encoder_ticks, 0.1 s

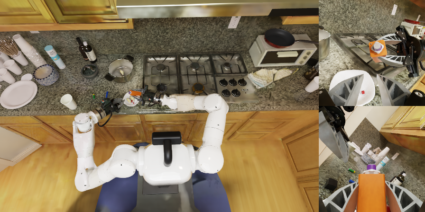R joints 9 -72 -41 -87 48 -37 -23, 487 214 142, 25 97 4, 71 -21 67, 34. L joints 114 -41 -128 -111 -50 38 -53, 433 284 132, 69 -67 -28, -64 -74 20, 21. Camera -160 18 1092, 49 1 -87, 0 -100 -2
2152,1231,1576,1058,2597,1626,1790,34,3348,1580,587,787,1475,2481,1450,21

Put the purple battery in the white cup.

2152,1231,1576,1058,2597,1626,1790,20,3304,1468,621,771,1391,2478,1520,20
